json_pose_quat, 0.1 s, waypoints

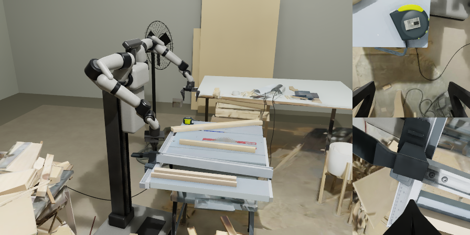R 251 -283 99, -11 11 -99, 91 42 -6, 0. L 208 453 154, 3 -17 -99, -99 -15 0, 89. Camera 886 -1646 819, -33 88 -34, 94 35 0
{"right": {"position": [0.251, -0.283, 0.099], "rotation": [0.076, -0.538, -0.839, -0.015], "gripper": 0.000}, "left": {"position": [0.208, 0.453, 0.154], "rotation": [0.055, 0.755, -0.650, 0.064], "gripper": 0.089}}

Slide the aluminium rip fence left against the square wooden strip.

{"right": {"position": [0.239, -0.293, 0.074], "rotation": [0.082, -0.539, -0.838, -0.013]}, "left": {"rotation": [0.057, 0.755, -0.650, 0.064], "gripper": 0.090}}
